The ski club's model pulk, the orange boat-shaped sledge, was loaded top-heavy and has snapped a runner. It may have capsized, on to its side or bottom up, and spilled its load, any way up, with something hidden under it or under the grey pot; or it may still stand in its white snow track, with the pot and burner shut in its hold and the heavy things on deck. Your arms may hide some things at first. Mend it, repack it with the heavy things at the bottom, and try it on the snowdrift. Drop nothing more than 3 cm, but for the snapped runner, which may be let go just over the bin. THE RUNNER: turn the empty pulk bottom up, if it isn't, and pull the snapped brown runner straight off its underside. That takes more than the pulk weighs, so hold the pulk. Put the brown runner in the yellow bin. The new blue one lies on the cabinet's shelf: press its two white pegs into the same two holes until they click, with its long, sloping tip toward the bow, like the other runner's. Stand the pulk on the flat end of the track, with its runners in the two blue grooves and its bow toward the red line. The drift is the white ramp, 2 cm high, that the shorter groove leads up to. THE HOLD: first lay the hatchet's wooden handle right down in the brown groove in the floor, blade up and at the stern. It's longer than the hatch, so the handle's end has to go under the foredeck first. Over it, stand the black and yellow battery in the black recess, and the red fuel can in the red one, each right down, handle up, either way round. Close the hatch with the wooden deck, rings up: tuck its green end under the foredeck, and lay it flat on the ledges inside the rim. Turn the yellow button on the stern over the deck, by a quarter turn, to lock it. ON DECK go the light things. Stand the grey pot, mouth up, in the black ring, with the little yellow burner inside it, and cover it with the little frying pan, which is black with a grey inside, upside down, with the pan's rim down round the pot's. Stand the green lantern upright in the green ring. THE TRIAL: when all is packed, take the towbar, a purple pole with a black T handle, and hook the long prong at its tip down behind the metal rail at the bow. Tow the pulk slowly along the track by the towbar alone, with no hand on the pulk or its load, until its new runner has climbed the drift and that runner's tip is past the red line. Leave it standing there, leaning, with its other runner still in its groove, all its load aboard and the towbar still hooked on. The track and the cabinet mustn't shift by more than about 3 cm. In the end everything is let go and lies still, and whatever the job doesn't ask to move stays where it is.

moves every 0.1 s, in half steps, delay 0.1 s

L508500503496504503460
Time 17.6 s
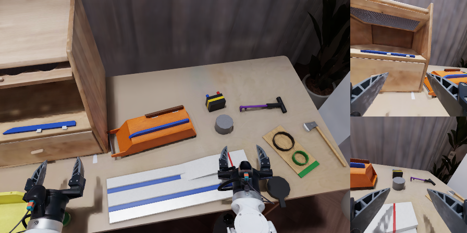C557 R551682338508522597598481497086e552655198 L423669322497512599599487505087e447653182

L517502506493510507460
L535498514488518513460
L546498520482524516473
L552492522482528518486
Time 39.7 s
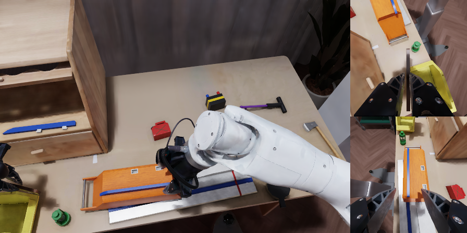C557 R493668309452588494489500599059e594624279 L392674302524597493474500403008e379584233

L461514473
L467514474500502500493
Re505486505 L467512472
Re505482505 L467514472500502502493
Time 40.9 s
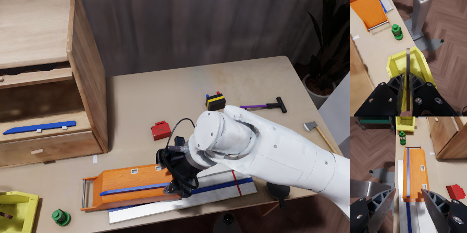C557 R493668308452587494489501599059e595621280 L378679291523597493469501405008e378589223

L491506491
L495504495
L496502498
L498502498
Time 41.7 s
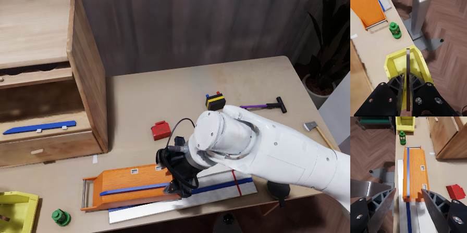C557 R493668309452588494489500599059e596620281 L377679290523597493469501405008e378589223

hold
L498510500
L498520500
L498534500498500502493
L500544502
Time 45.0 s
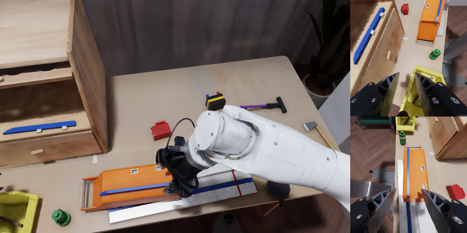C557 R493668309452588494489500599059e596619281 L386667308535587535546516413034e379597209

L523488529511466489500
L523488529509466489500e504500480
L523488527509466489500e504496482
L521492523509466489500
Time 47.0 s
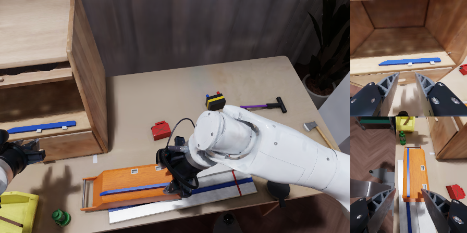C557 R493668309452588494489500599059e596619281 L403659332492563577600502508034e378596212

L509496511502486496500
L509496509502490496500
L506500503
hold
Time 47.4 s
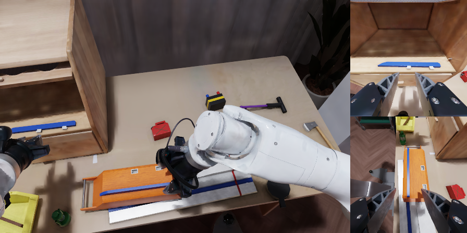C557 R493668309452588494489500599059e596619281 L404658333488562578599499515034e378593215

hold
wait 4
L500504504500500500492
L499506510500502500492
L495506509
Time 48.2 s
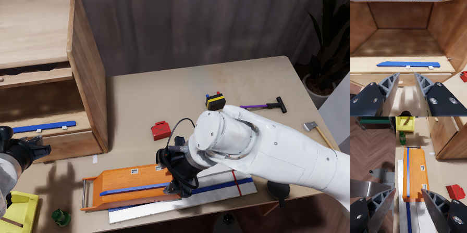C557 R493668309452588494489500599059e596619281 L405658334489562578599499514027e378592217

L493506511
L495508511
L495506509
L495506509
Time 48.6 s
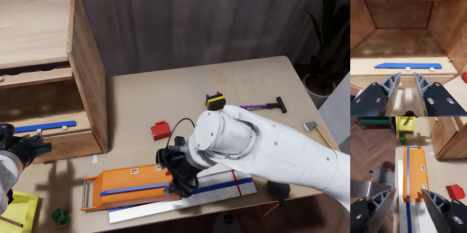C557 R493668309452588494489500599059e596619281 L404660336489562578599499514026e378590220

L494506513
L495506511
L495506509
L495506511500502500500
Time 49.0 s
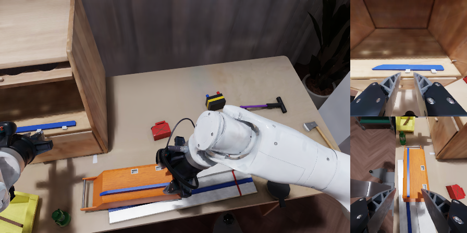C557 R493668309452588494489500599059e596619281 L404661339490562578599499514026e378589223

L495506511
L493506511
L495506511
L495506509
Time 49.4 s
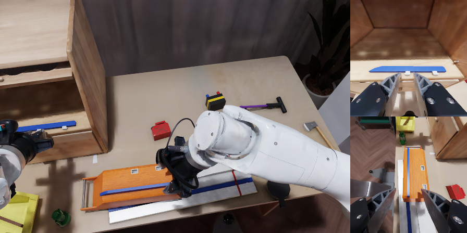C557 R493668309452588494489500599059e596619281 L404662341490562578599499513026e378588226

L495506505
L496508503
L496510502
L496510500
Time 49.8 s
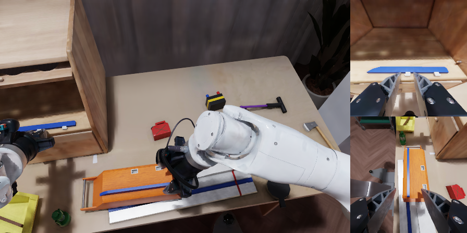C557 R493668309452588494489500599059e596619281 L403663341490562578599499513026e378587228

L496510502
L498510502
L500500500
L500500500
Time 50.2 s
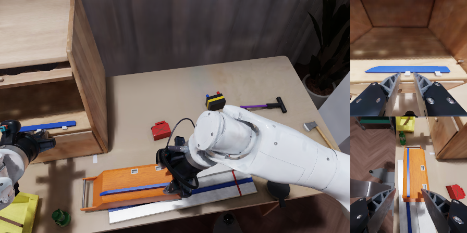C557 R493668309452588494489500599059e596619281 L404664342490561578599499513026e378587229

hold
hold
L498500504
L497498510
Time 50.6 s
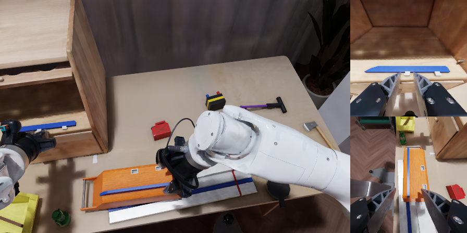C557 R493668309452588494489500599059e596619281 L404664342490562578599499513026e379587229

L497498508502500500474
L498498504502500500474
L498500500500500500487
L498500500500500500487
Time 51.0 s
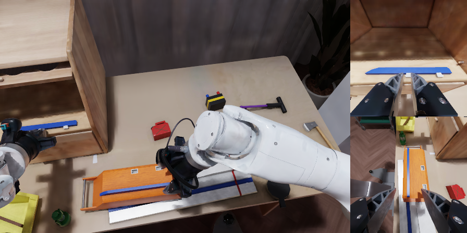C557 R493668309452588494489500599059e596619281 L404664343490561578599499513014e379586230

L498500502500500500487
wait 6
R501492508496502503486 L501494490
R502484516491504505486 L502486482
R503480523492506503492 L510478465
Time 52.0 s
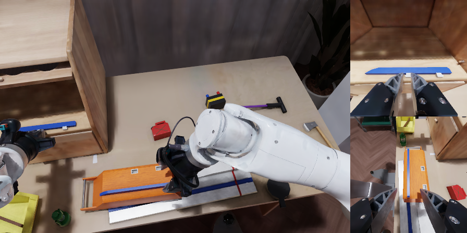C557 R493667310451587492490504599046e596619281 L403664341490562578599499513014e378588226

R501480522494506503500 L518470452504500498490
R499476526491506505500 L538474454512504499490
R500472530487506506500e498476514 L554478466520508500490
R500470532487506506500e498472514 L571486482524510501490
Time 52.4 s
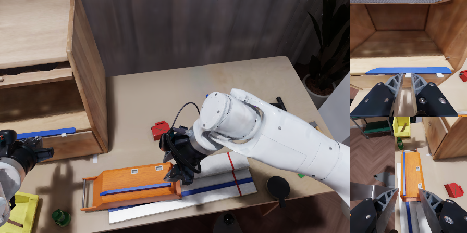C557 R493662314447584487494512599046e595617282 L409658333491555583599500511014e378593217

R506474533489508505500 L575490495526510503490
R503480523491506505500 L565496498518510502490
R501480522491504505500 L563498500518512502490
R499476524489504507500 L568490504526512503490
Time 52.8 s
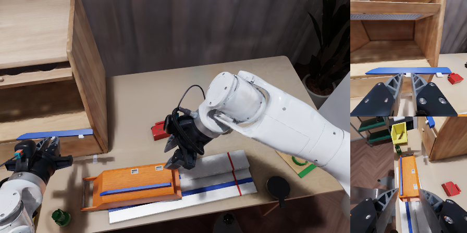C557 R495658319444581483498519598046e595613285 L422655333496539592600500504014e378591223

R499478524491506505500e497478512 L564498500522510503490
R499478524491506505500e499474512 L564500500520510502490e510512566
R505478527491506505500 L570494503524512503490e516524570
R505480525492506503500 L560496503522510503490
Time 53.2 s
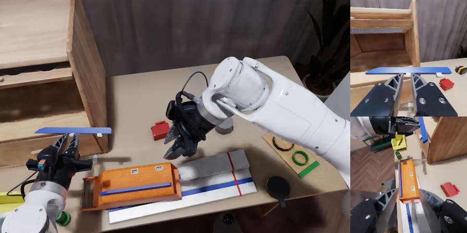C557 R495653325439577480502527596046e593610287 L437653334503519598600503496014e381592240

R501478522491504505500 L560496503522510503490
R499476524489504507500 L566492504526510503490
R499480522491506505500 L558496503522508503490
R499478522491506505500e495474511 L558496505522508503490e523548539
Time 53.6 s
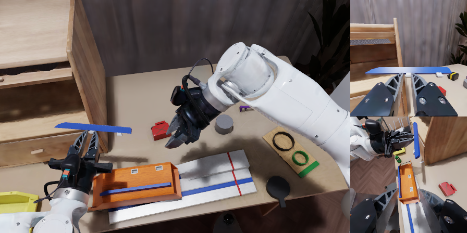C557 R495649329436573477504534594046e592608289 L450651335510501600599507490014e386599253

R499474522489504505500e492470513 L566490506526510503490e524560531
R505480527492506501500 L556494505522510501490
R500480520491504505500 L558494505522510501490
R500480520489504505500 L564490506526508503490
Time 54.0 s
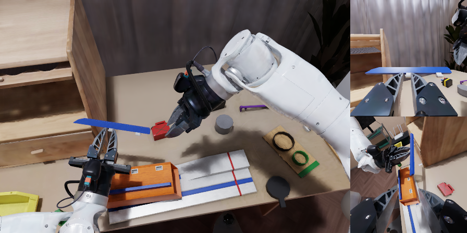C557 R496645333433570474506539592046e591604290 L461649336516486598598511485014e391608259

R500482520492504503500 L558492505522508503490e522566501
R498486514494504503500e495474507 L546494506518508502490e510564481
R499490510496502503500e499472506 L530496506516504502490
R505494513498502500500 L532496504514504502490
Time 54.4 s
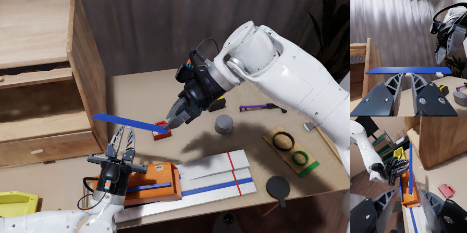C557 R496642336430566473507544590046e589602292 L472648337523472593597516481014e396618260

R503494508 L526496503512502501490e511536489
R500494504498502502500 L522496503508502501490e505538478
R498496502 L510498501506502499490
R499494506496502502500e497478506 L510496501506502499490
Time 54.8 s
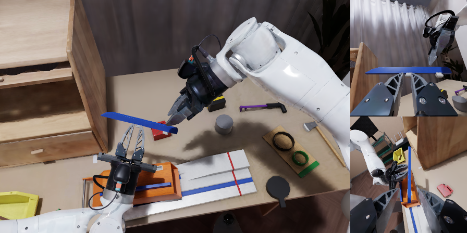C557 R496640338429565472508546588046e589599293 L477647337525466591596518480014e398624259

R499494508e495474505 L514496502506502501490
R503494512498502500500 L514494502506502501490e506526485
R499492508496502502500 L514494504506502501490e505530478
R497494506 L504498502
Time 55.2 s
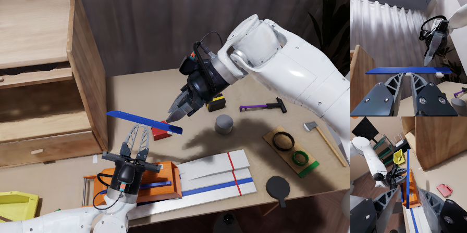C557 R497639339428564472509548587046e589597293 L480647337527463589596519479014e399627258

R498496502
Re498486502
Re498486502
hold
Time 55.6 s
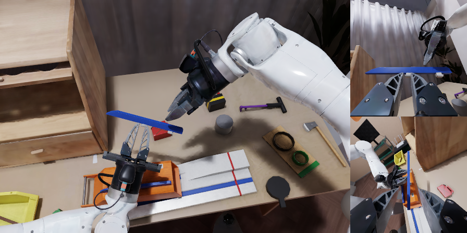C557 R497639339428564472509549587046e588596293 L480647337527463589596519479014e399628257

hold
hold
hold
hold
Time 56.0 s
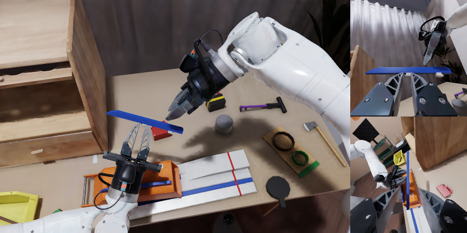C557 R497639340428564472509549587046e588595293 L480646337527463589596519479014e399628257

hold
hold
hold
hold
R488506497498498500484
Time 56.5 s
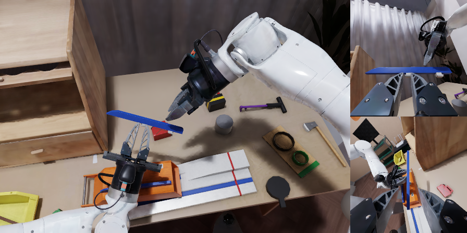C557 R496639340428564471509549587042e587595294 L480646337527463589596519479014e399628257

R479512493496496500484
R475518489496494500492
R481518490
R485516490
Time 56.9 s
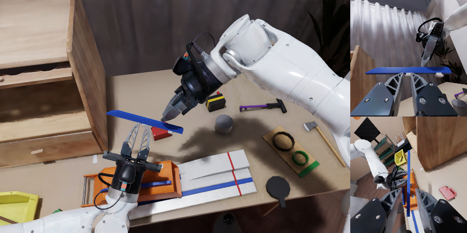C557 R492642338429564469507550586031e585595295 L480646337527463589596519479014e399628257

R487512492e493488505
R487510492496498500500e491484505
R493510495
R491508495
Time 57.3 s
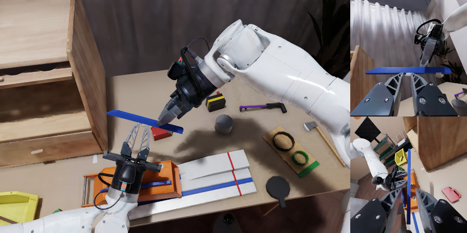C557 R490643337430563467506551586031e584595296 L480646337527463589596519479014e399628257

R491508495
R493508493
R497504496500500502469
R498502498500500502469e500490500
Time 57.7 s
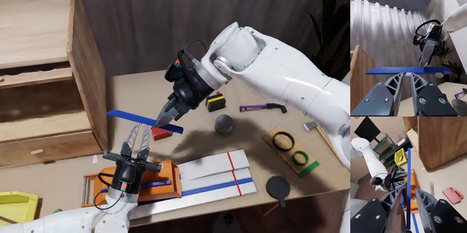C557 R489644337430563467506551586016e583595297 L480646337527463589596519479014e399628257

R502500498500500500484e500488500
R502500498500498498493
R502502498498500500493
R500502498498500500493
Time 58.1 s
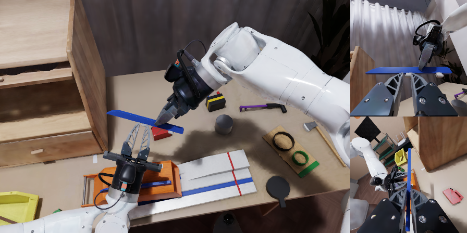C557 R489644337430563468506551586008e583594297 L480646337527462589596519479014e400628257

hold
hold
hold
hold
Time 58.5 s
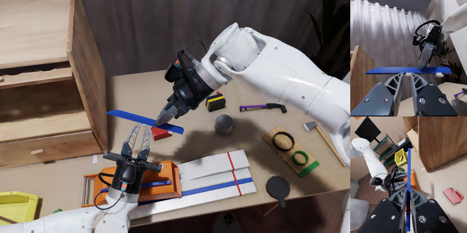C557 R489644337430563467506551586008e583594297 L480646337527463589596519479014e400628257

L500500502502500500514
L500500502502500500511
L500500500500500500507
L504500498
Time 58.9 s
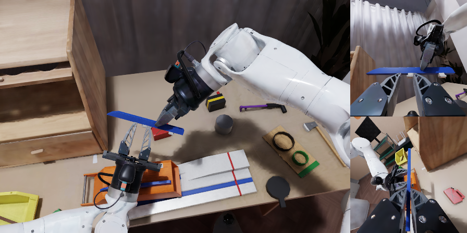C557 R489645336430563467506552585008e583594297 L479646338526462589596519480023e399628257

L504500498
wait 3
L496506485
L491512473
R495516491508496497493 L478518465
R488534482519492492493 L468516466e478512451
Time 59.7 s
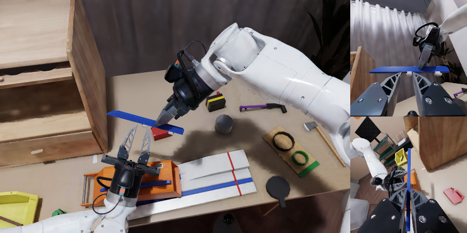C557 R488647336432566469505547588008e583594296 L477648332527461588596520479023e397629253

R485550472524488489493 L461516471e475510445
R484558466528486489493 L457512477
R489544472519490492493 L472506484
R489544471517492490493e502496498 L465504488
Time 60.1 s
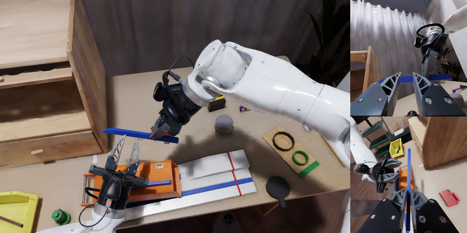C557 R484657331439576477501530595008e584595296 L470650328527462588596519479023e393628245

R487554472526490489493e498496500 L453504488
R489540471517488492493 L461504491e482494464
R489534476515490492493 L476502495e490502469
R488538480519492492493 L476500495
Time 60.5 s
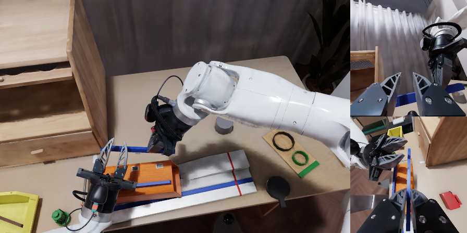C557 R482664327445582484497517599008e584595296 L464650327527462588596519479023e390626241

R489538474515492492493 L478500495
R494532479511494493493 L484500496
R496520485506496497493 L490502497
R497518488504496497493 L490502497
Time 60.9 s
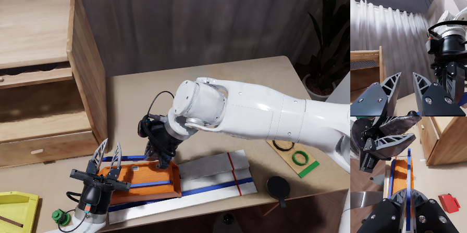C557 R480670323449585490493507599008e582596297 L460650326527462588596519479023e388625239

R497516492507496495493 L490502497
R497516490504496497493 L490502497
R497516490504498497493 L490502497
R497518492506498497493e494492503 L490502497e498504486
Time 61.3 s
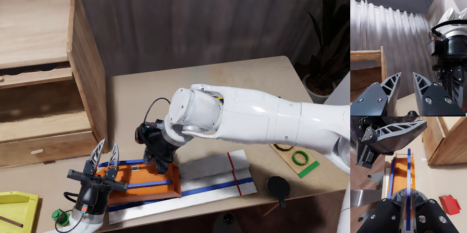C557 R479672323451587493491503600008e581596297 L459650326527462588596519479023e388625238

R497516490504496497493e491488505 L490502499e498504484
R499510494 L492502499
R498504498 L494502499
L496502500
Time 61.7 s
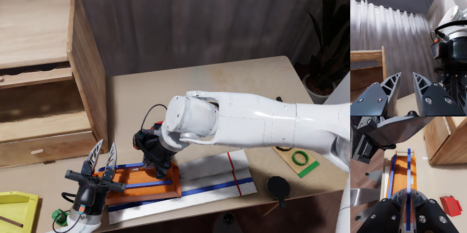C557 R479674321452588494490501599008e580595298 L458650326527462588596519479023e388625236

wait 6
R500506502
R499510506
R501510506
R501510506
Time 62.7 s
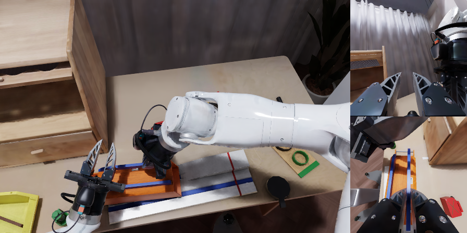C557 R479676322452587494490501599008e580596298 L457650326527462589596519479023e387625236

R501512506
R502510504
R500504500
hold
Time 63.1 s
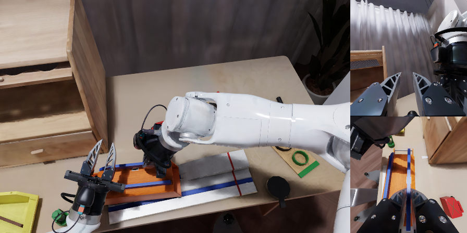C557 R478677323452587494490501599008e579596299 L457650326527462589596519479023e387625236

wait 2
R500506500500502496493
R500508500501502494493
R498508500
R500510502
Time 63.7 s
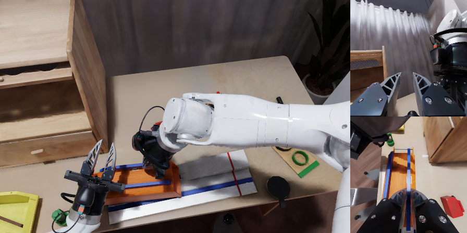C557 R478678323454589494490501600008e578597299 L457650326527462589596519479023e387625236

R502512502
R502512500
R502516500
R504518498e494496503
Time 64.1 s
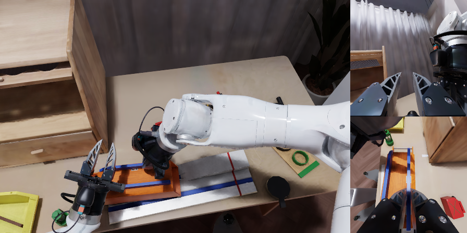C557 R478679323454588495490501600008e578597299 L457650326527462589596519479023e387625236

R504518497e494494503
R504514498
R504518498
R506520497
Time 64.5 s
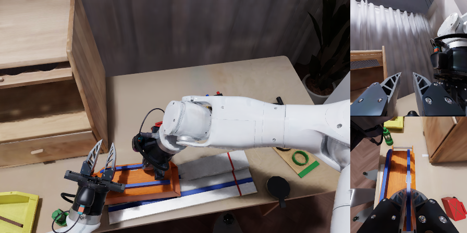C557 R478680323453588495490501600008e577596299 L457650326527462589596519479023e387625236

R508524497
R508528497
R511532495
R500500500500500500493
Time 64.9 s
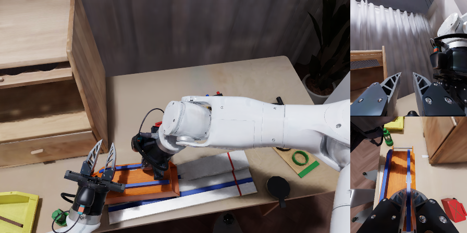C557 R477680323452588495490500599008e577596300 L457650326527462589596519479023e387625236

R500500500
R502498502
R502496502
R500494500
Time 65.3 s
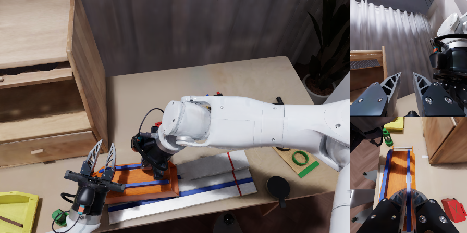C557 R477680323452588495490501599008e577596300 L457650326527462589596519479023e387625236

R500490502
R500484502
R500486502
R500490504
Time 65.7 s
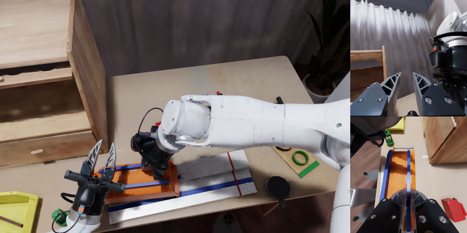C557 R477679323453588494489501599008e577596300 L457650326527462589596519479023e387625236

R499492506
R499492506
R499494506
R500496504
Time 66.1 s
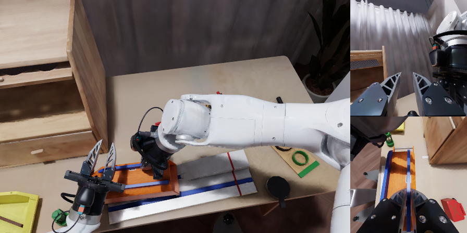C557 R477679323453588494490501599008e577596300 L457650326527462589596519479023e387625236

R500496502
hold
hold
hold
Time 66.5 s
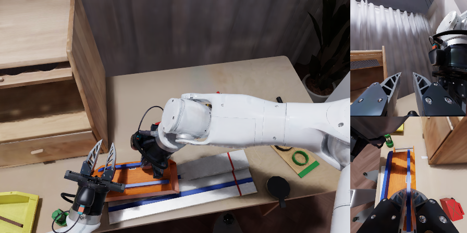C557 R477678323452588495490501599008e577595300 L457650326527462589596519479023e387625236

hold
R500502500 L496500500
R500504500 L492500499
R500510500 L490500499
R500514500 L488500499
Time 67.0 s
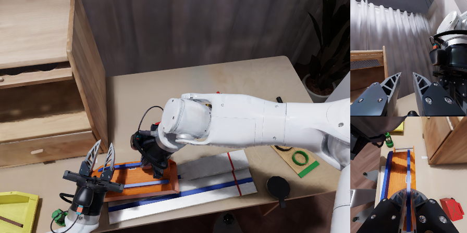C557 R477678324452588495490500600008e577596300 L456650326527462589596519479023e387624236

R500514498 L488500499
R501512494 L490500499
R501510494500498500514 L490500499
R501508494500498500511 L488502499
